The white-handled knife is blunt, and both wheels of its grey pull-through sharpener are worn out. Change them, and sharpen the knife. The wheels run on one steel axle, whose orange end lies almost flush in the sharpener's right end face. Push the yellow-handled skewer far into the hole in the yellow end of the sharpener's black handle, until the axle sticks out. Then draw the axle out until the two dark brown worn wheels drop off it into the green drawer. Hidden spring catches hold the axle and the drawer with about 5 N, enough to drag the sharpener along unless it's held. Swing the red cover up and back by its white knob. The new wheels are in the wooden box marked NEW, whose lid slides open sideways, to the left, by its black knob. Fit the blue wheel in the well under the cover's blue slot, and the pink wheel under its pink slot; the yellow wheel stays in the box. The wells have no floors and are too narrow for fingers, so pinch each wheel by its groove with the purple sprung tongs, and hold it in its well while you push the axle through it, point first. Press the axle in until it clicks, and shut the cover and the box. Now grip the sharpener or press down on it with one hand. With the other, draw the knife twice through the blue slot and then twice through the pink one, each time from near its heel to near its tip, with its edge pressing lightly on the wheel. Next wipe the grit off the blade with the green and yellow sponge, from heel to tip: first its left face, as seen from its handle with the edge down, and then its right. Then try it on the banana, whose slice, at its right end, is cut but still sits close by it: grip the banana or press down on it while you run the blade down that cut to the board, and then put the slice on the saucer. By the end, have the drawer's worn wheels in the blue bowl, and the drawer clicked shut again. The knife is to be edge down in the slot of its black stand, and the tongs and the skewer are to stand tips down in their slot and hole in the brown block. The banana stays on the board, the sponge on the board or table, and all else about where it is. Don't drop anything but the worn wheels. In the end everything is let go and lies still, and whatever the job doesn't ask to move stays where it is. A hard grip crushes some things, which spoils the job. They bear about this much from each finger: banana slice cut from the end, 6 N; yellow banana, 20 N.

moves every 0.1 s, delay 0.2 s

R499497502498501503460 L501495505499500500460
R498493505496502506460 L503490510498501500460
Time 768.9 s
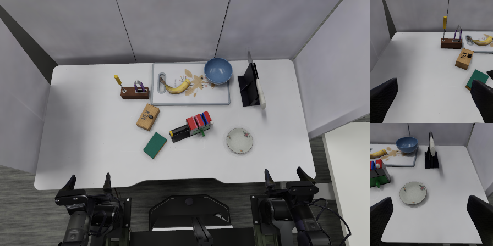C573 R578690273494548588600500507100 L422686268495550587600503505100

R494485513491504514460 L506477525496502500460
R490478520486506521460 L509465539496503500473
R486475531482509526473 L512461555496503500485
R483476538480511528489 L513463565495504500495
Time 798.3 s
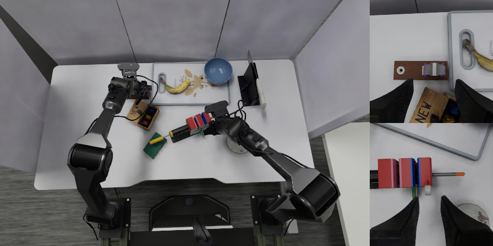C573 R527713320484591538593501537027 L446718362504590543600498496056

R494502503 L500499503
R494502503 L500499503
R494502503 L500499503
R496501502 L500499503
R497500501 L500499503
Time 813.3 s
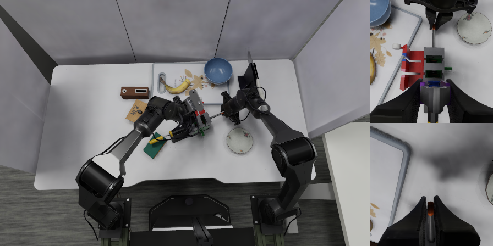C573 R541734340481598512537518409008 L506706326544589515537497407029

L499509498
L499509498
L499510498
L499509498
L499509498
L499509498
L499509498
L499509498
L499509498
L499509498
L499508499
L499507499
L499507498
L499506498
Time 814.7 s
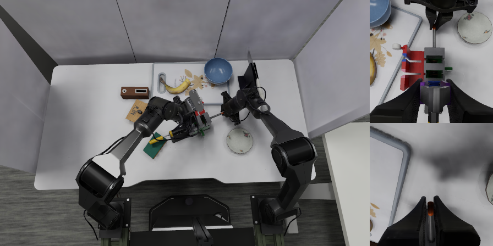C573 R541734340481598512537518409008 L506707326544589515537497407029

L499502498
L499500498
L499497498
L499497498
L499497498
L499497498
L499497498
L500497499499501500514
L500497499
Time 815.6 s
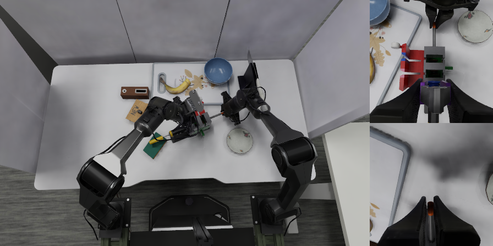C573 R541734340481598512537518409008 L506708326544589514537497407032

L500497499499500500496
L501495501501500499490
L501493502501500499494
L501492502
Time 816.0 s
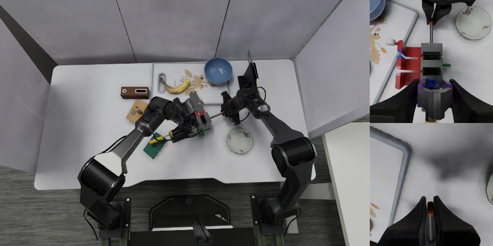C573 R541734340481598512537518409008 L506709324542590511536494407034

L501492502
L501493502
L501490502
L501488502
L501486502
L501484502
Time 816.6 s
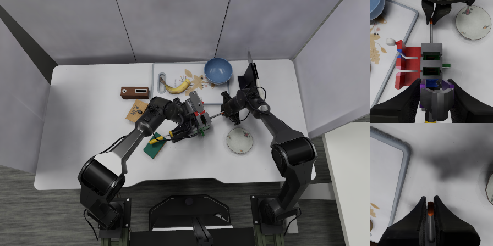C573 R541734340481598512537518409008 L506709324542590510536494407034

L501485503502499498500
L501487503503499498500
L501488504503499498500
L501488504503499498500
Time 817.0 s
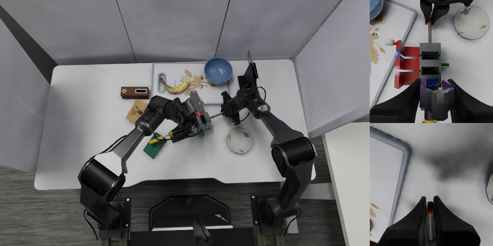C573 R541734340481598512537518409008 L506708324542590510536493407034

L501488504503499498500
L501488504503499498500
L501488504503499498500
L501488503503500499500
L501490503
L500493502
L500497501
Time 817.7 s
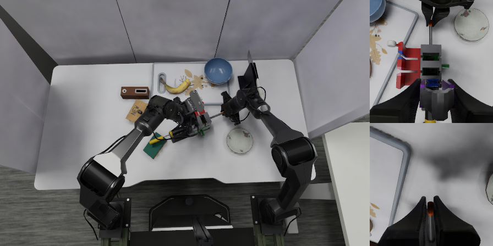C573 R541734340481598512537518409008 L506706325543590512536495407034

L500497500
L500497500
L500497500
L500497500
L500497500
L500497500
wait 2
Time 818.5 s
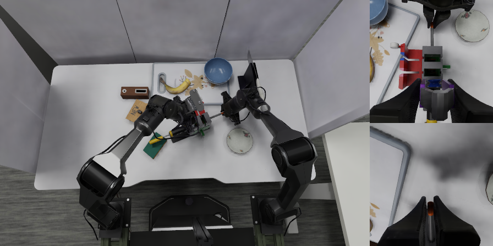C573 R541734340481598512537518409008 L506705325543589512536496407033

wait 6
L500503500
L499504500499499500500
L499506499
L499508499
L499508499
L499507500
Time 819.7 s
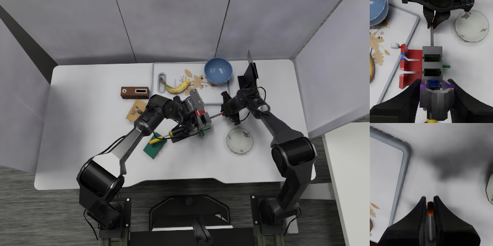C573 R541734340481598512537518409008 L506706325543590512536495407033

L500505500
L500504500
L500504500
L500504500
L500504500500499500489
L500505500500499500489
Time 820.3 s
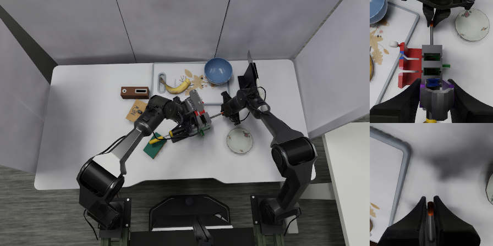C573 R541734340481598512537518409008 L505706325543590512536495407032

L500504500500499500493
L500503501500499500493
L500503500500499500493
L500498500
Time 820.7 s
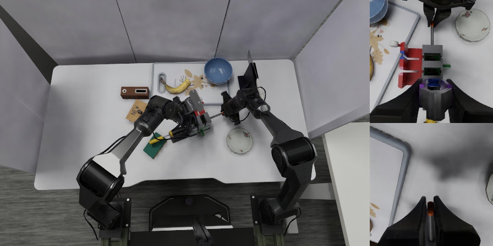C573 R541734340481598512537518409008 L505706325543590512537495407029

L499493500
L503490502
L508488503
L516491507
